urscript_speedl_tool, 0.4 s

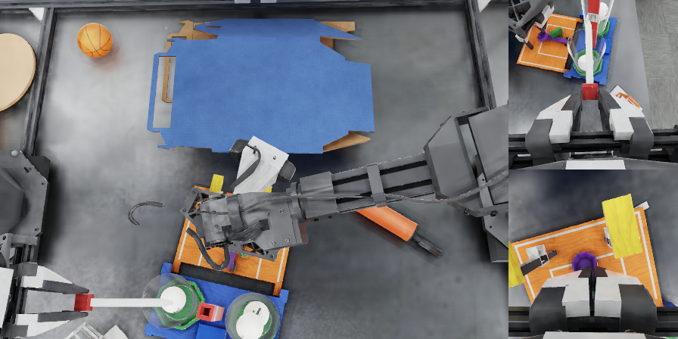R -36 734 138, 9 98 16, 88 0 -47, 0. L -242 612 15, 70 71 0, 0 0 -100, 20. Camera 781, -2 95 30, 100 2 0

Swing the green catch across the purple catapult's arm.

speedl(in_tool([-0.016, 0.006, 0.002, -0.04, 0.00, 0.19]), a=5) # right
rq_move(255) # right
speedl(in_tool([0.000, 0.000, 0.000, 0.00, 0.00, 0.00]), a=5) # left
rq_move(232) # left
